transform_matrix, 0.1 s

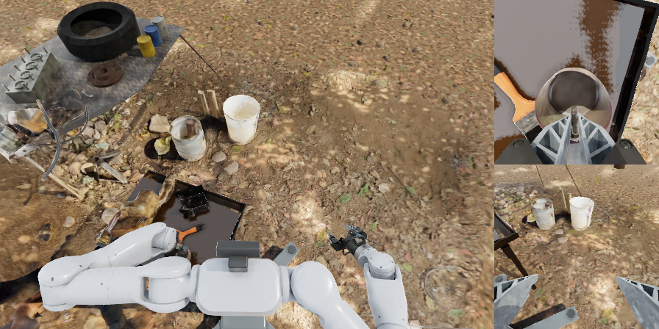R 247 -406 247, 75 28 -60, 36 -93 1, 82. L 172 307 133, 1 1 -100, -98 17 -1, 6. Camera -89 -24 1336, 52 1 -86, 1 -100 0
right matrix: 0.555 0.360 0.750 0.247 0.224 -0.933 0.282 -0.406 0.801 0.012 -0.598 0.247; gripper: 0.082
left matrix: -0.172 -0.985 0.008 0.172 -0.985 0.173 0.006 0.307 -0.008 -0.007 -1.000 0.133; gripper: 0.006

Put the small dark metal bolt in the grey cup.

left matrix: -0.170 -0.985 0.000 0.171 -0.985 0.170 0.005 0.306 -0.005 0.001 -1.000 0.106; gripper: 0.000
